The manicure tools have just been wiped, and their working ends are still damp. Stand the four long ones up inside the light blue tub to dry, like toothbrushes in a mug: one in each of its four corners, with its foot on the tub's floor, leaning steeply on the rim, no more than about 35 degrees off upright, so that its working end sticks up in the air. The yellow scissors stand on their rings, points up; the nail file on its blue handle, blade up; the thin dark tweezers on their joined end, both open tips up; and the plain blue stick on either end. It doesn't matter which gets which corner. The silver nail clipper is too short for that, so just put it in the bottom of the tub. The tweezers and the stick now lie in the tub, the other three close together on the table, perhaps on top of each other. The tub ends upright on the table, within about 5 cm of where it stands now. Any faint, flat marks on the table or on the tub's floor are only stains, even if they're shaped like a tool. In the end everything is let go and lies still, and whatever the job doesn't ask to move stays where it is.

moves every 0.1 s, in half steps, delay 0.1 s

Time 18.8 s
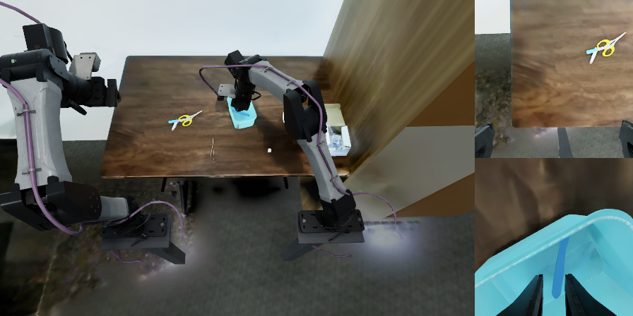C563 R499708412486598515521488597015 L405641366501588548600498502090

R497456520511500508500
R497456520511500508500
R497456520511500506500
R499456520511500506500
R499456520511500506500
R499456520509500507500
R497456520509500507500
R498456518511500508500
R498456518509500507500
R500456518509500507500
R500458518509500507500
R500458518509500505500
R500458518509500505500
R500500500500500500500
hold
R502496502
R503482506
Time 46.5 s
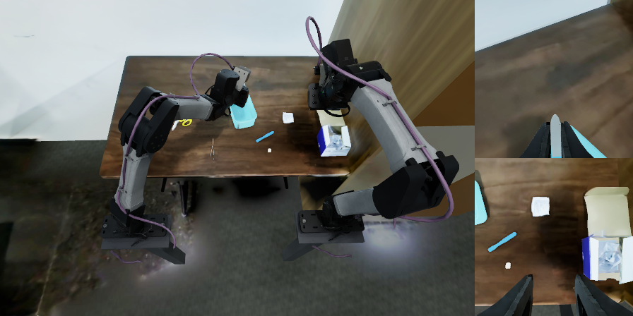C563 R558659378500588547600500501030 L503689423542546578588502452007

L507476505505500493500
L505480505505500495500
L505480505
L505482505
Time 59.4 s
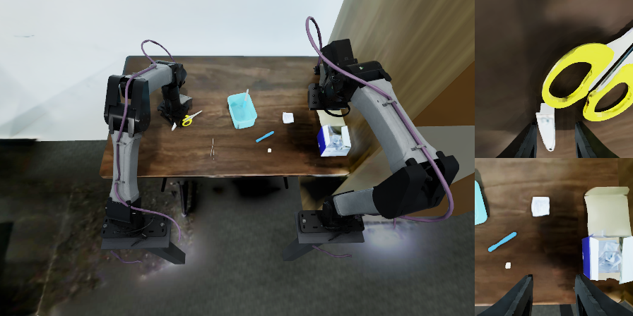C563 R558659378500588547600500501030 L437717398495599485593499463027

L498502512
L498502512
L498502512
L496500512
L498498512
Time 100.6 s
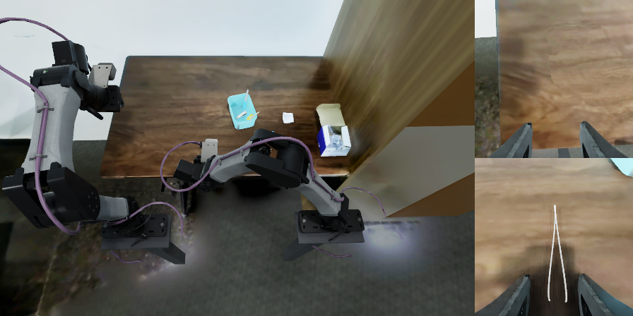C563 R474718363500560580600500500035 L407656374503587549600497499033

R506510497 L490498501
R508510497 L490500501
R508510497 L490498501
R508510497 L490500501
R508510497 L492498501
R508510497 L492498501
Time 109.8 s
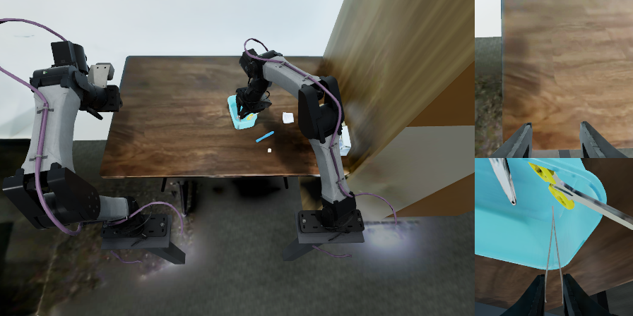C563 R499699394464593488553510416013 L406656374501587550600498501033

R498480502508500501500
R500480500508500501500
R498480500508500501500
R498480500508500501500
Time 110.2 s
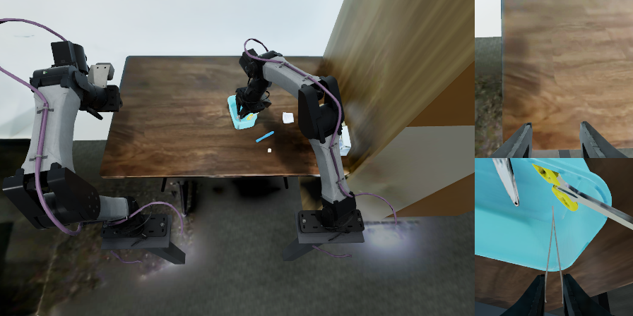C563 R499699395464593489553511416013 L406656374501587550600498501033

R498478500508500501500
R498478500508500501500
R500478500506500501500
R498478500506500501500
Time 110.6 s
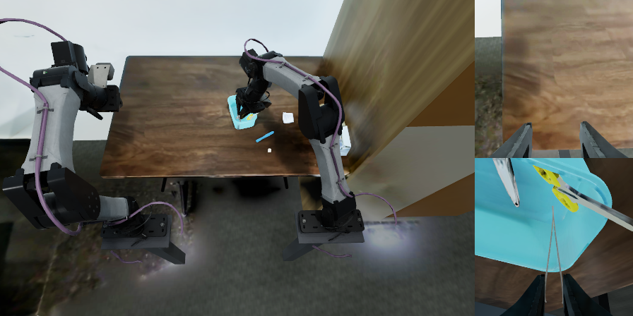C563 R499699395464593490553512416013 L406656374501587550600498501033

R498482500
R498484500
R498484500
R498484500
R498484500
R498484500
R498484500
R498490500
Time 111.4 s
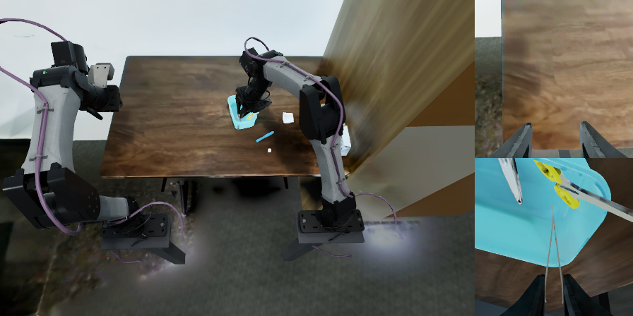C563 R499697395463593491553513416013 L406656374501587550600498501033

hold
hold
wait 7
R498508498
R498512498
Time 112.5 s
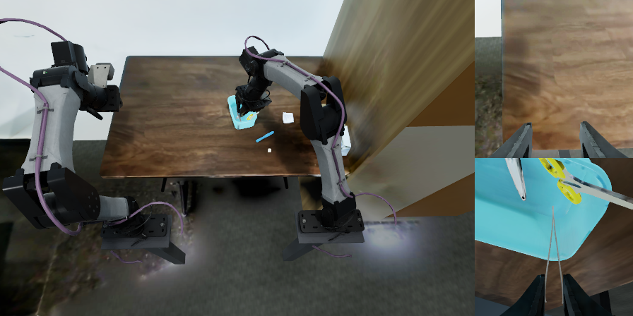C563 R499696395463593492553514416013 L406656374501587550600498501033

R498510498
R498506500
hold
hold
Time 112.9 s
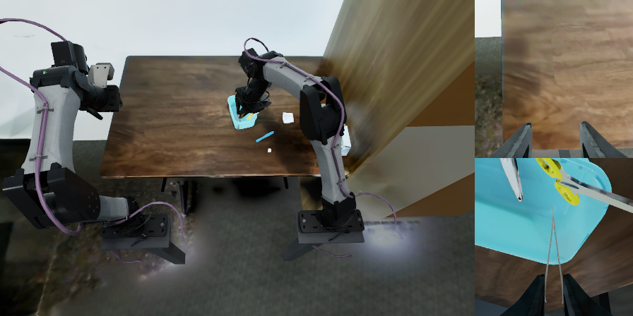C563 R499698394463593492553514416013 L406656374501587550600498501033

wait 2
R498504500
R498508500
R498508500500500500525
R498506500500500500525
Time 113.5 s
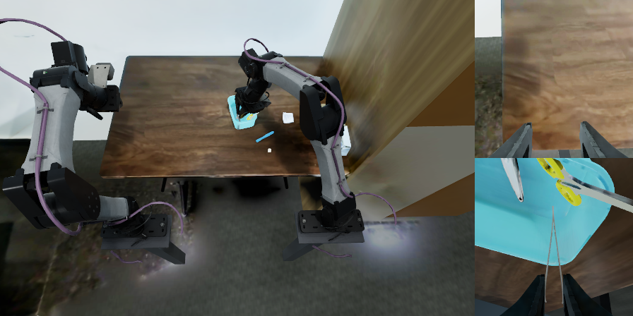C563 R498698394463593492553514416017 L406656374501587550600498501033

R500504502500500500516
R500502502
hold
hold
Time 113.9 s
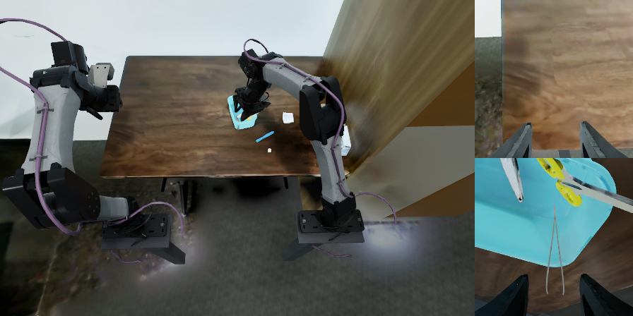C563 R498698394463593492553514416037 L406656374501587550600498501033

R505492495
R507480491496500499500
R520454485496498497500
R533426482496496497500
R565414484496496499500
R595412486496492501500
R637446486490494501495
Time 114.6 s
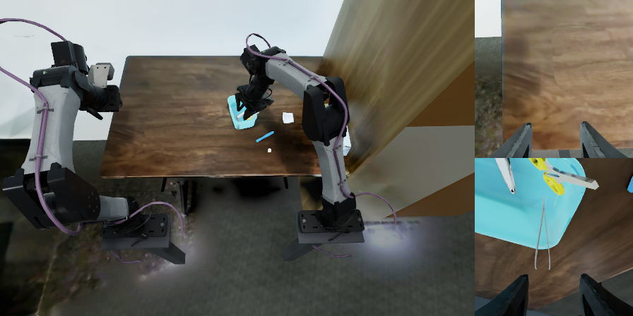C563 R502691392465593490554512417037 L406656374501587550600498501033

R658482483484492502495
R638526478480492501494
R606550478481492504500
R555572483485492504500
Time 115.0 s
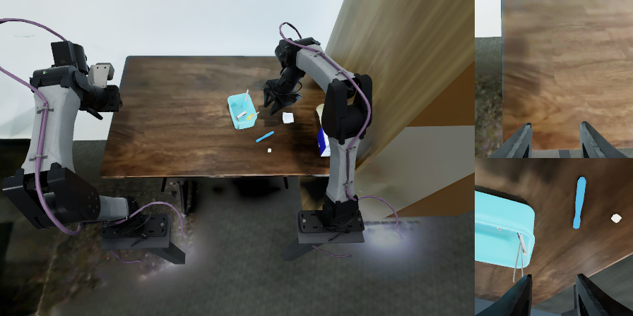C563 R527689393465593486551507415031 L406656374501587550600498501033

R518586486489492505500
R499594496491492505500
R498602500492496503500
R498588498490496503500
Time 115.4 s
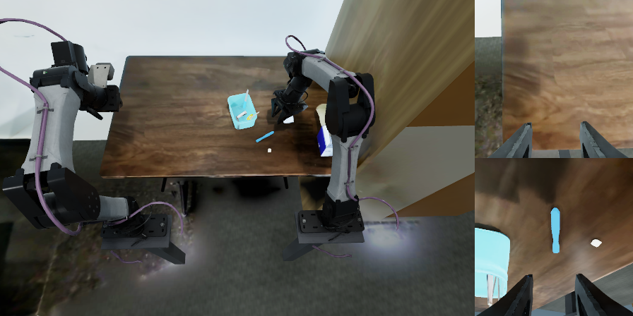C563 R532700390466592480553502415030 L406656374501587550600498501033

R499566494492498503500
R498540498494498503500
R499526496496498503500
R499520496494498503500
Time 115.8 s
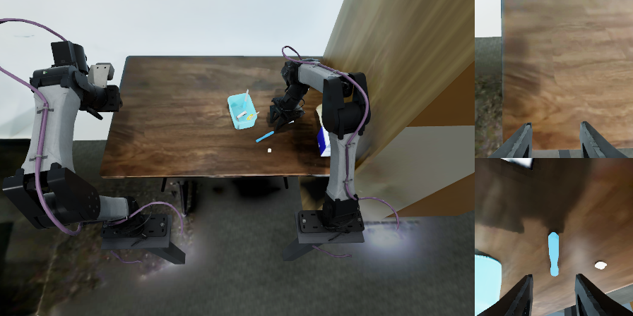C563 R532708390466592479553500415030 L406656374501587550600498501033

R499520492492498503500
R499520490492498503500
R499520490492498503500
R499520490492498503500
R501518490492498503500
R499518490492498503500
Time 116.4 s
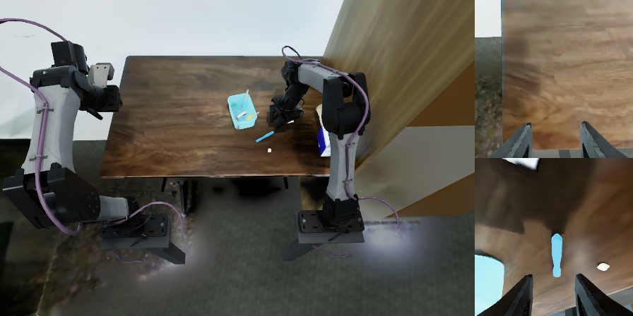C563 R532708391466592480553501415030 L406656374501587550600498501034

R501516490492498501500
R501512492494498501500
R501512492494498501500
R501512492494498501500
R501512492494498501500
R501512492494498501500
R501512492494498501500
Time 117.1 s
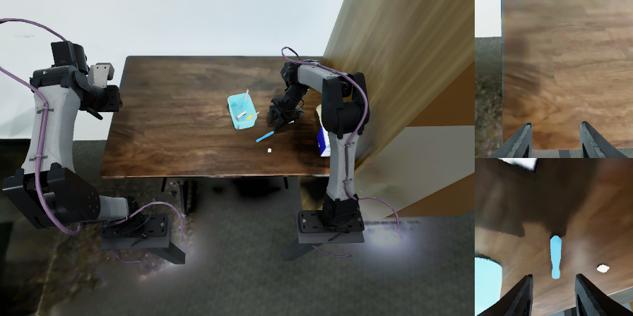C563 R532709390466592479554500416030 L406656374501587550600498501034

R501510492494500501500
R501504494
R501498496
R501498496
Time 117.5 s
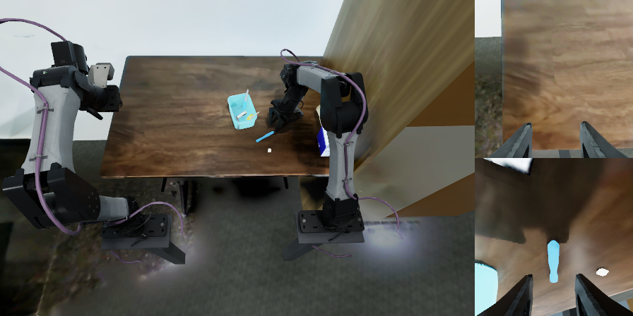C563 R532710390466591477554499416030 L406656374501587550600498501034

R501498496
R503498496
R503498496
R503498496
R501498496
R501498496
R501498496
R503498496
R500510500500500500500
R499522504
R497538504
R499550504
R500544502
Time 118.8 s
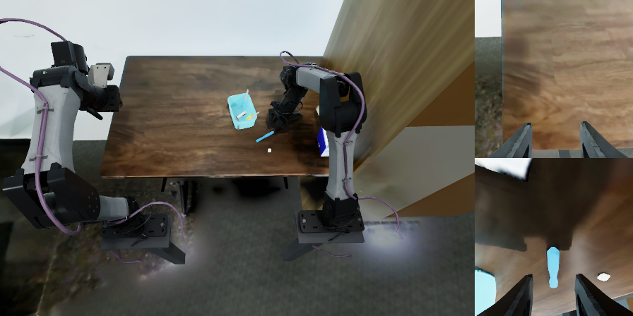C563 R531713389466591476554498416030 L406656374501587550600498501034

R500532502
R499516506
R499506508
R499502510
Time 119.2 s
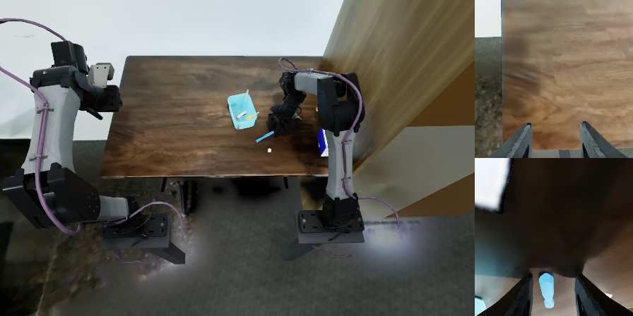C563 R532718388466591475554497416030 L406656374501587550600498501034

R499502508
R499502508
R499502508
R499502508
R499502506
R499502506
R499502506
R499502508
R499502506
R499502506
R499502506
R501504506
R501504506
R501504506502500500495
R499504506502500500495
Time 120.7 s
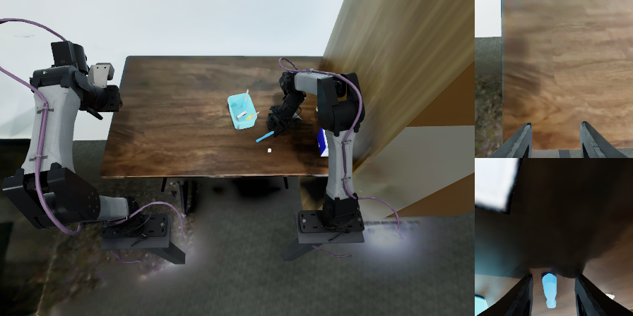C563 R531718389465591475554498416029 L406656374501587550600498501034

R499504504502500500492
R500504502502500498492
R502504502502500498492
R502504502500500498492
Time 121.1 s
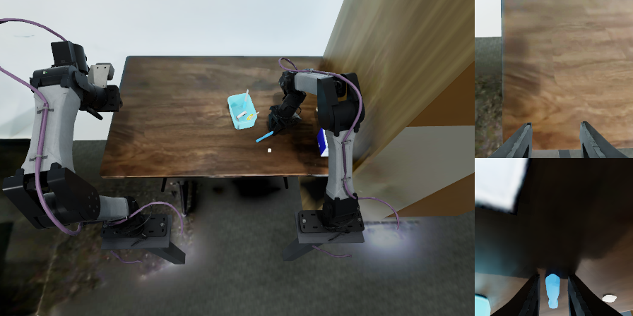C563 R531718389465591476554499416019 L406656374501587550600498501034

R504504501500500498492
R504504501500500498493
R504504501500500498495
R502504500500500498495
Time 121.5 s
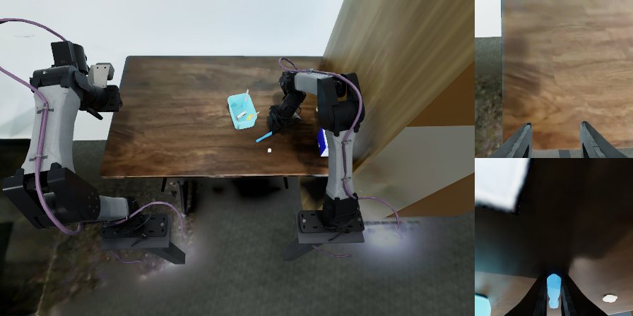C563 R531718389465591476554499416009 L406656374501587550600498501034

R502504500500500498495
R504504501500500498495
R504494499500500498506
R504484499
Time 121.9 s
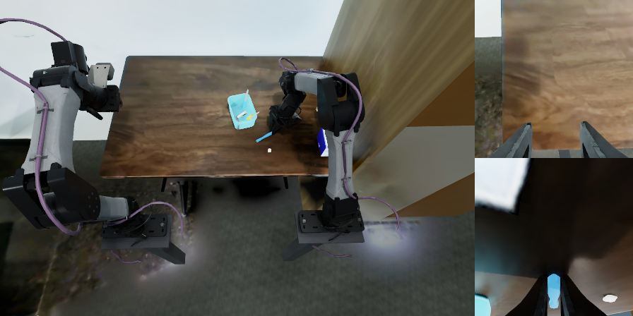C563 R531718389465591476554499416009 L406656374501587550600498501034

R503458494
R505432491
R505394493
R502362500506496501500
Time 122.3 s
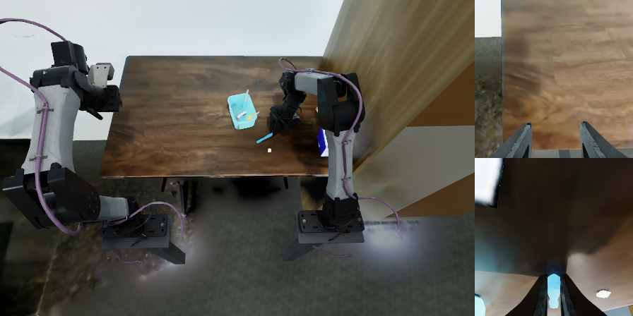C563 R532717387465590473554496416009 L406656374501587550600498501034

R492344513519486507500
R486346516529474510500
R471364518543456514500
R456378526554440517500
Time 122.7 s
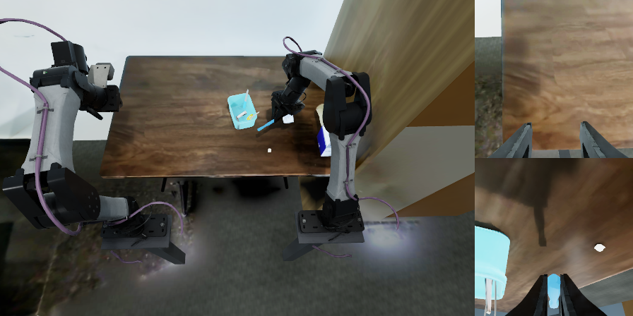C563 R530698391464591480560506420009 L406656374501587550600498501034

R443388533566426517500
R438388542574420518500
R437386548582418517500
R436382558588416518500
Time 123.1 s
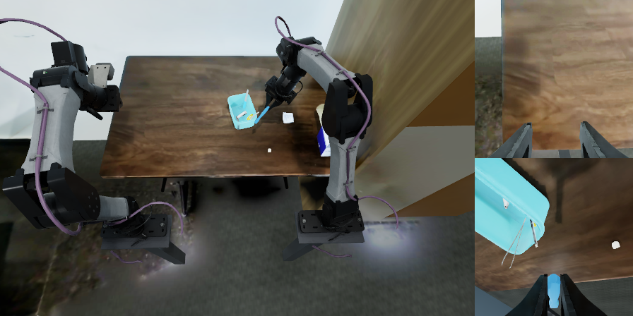C563 R523686396461592491581529449009 L406656374501587550600498501034

R435384564595416517500
R430386567599416515500
R428402567601418514500
R426412571605420512500
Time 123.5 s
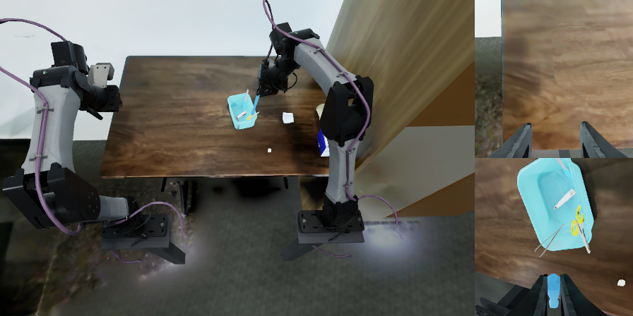C563 R514677402455589506589545498009 L406656374501587550600498501034

R424422571608420510500
R424432569608422506500
R424440567608426504500
R423442566609428502500
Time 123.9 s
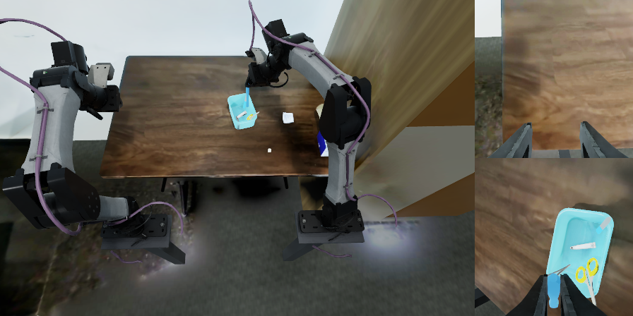C563 R505675410447582522579538548009 L406656374501587550600498501034

R427452563602436504500
R431460563596442503500
R445488551576458504500
R454512542558470506500
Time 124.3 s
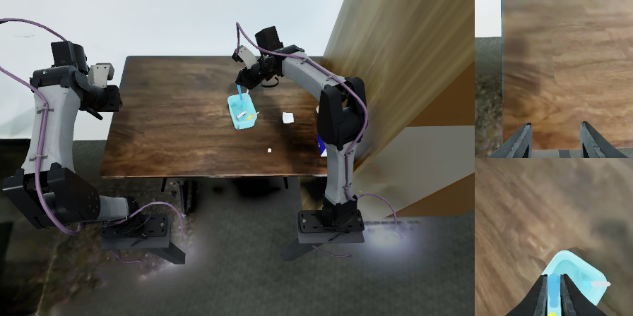C563 R497677417439572533559512580009 L406656374501587550600498501034

R466534530538482505500
R473544523523488507500
R478530517517492506500
R480512515515496508500
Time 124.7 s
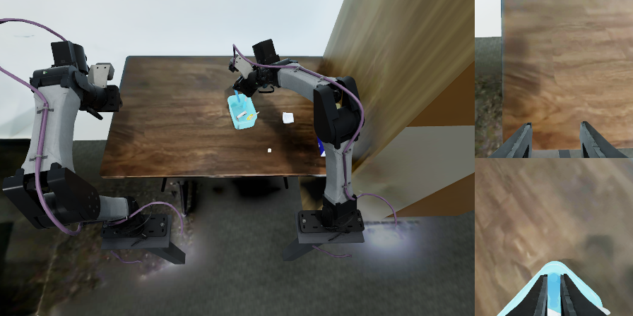C563 R495687419438570536551502586009 L406656374501587550600498501034

R482494512513496508500
R485486508509496507500
R485482508507496507500
R485482506507498507500
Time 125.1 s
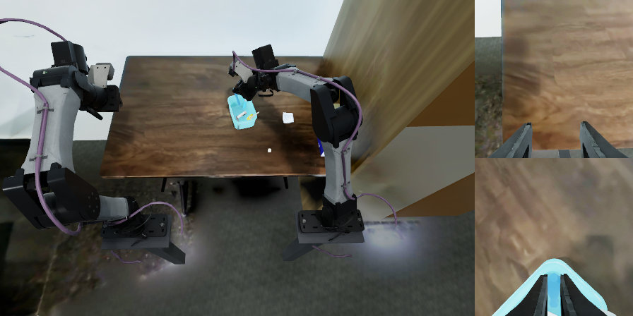C563 R495690419438569536550501586009 L406656374501587550600498501034

R485482506507498507500
R485482508507498507500
R485482506507498507500
R485482508507498507500
R485482506507498507500
R485482508507498507500
R485482506507498507500
R485482506507498507500
R485482508507498507500
R485482506507498507500
R485482506507498507500
R485482508507498507500
R485484506507498507500
R485482506507498507500
R485482506507498507500
R485482508507498507500
R485482506507498507500
R485482506507498507500
R485482508507498507500
R485482508507498507500
R485482506507498507500
R485482506507498507500
R485482508507498507500
R485482506507498507500
R485482508507498507500
R485482506507498507500
R483488508507498507500
R483496510509496507500
R480512511507496507500
R480526511507496507500
R481528510507496507500
R481524510507496509500
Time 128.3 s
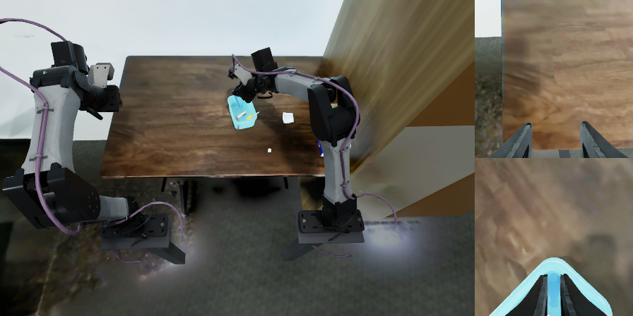C563 R494695419438570535550501586009 L406656374501587550600498501034

R480508511509496509500
R480496511511496510500
R480486511511498510500
R481482510511498510500
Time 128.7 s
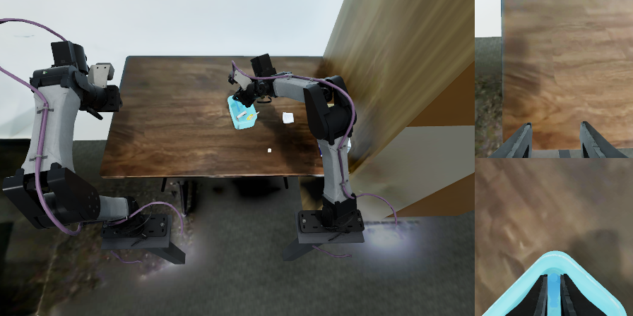C563 R494700419438571534550502587009 L406656374501587550600498501034

R483480510509498509500
R483482510509498507500
R483482508509496507500
R483480508509496507500
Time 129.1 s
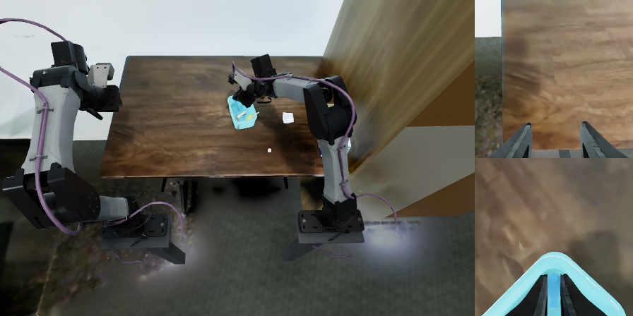C563 R494700419438570535550502587009 L406656374501587550600498501034

R483480508509498507500
R483482508507498507500
R483480508507498507500
R483480508507498507500
R483480508507498507500
R483480508507498507500
R483480508507498507500
R483480510507498507500
R487482508507498507500
R491486509505498505500
R495488507503500504500
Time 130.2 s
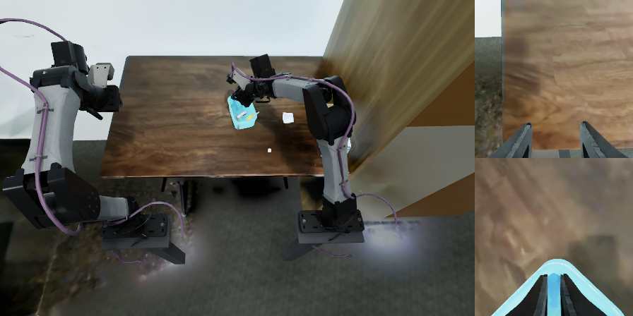C563 R493699419436568535549501587009 L406656374501587550600498501034

R495490505
R495492505
R493492509505500505500
R488490513507500507500
R486494514507500507500
